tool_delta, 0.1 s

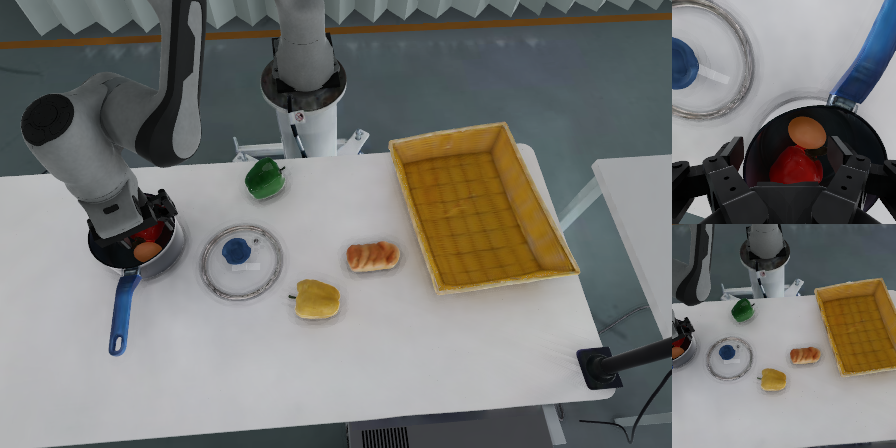R -360 750 368, 0 100 0, -88 0 -47, 73. Camera 882, 0 89 46, 100 0 0

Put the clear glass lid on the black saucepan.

R517471502499499510505
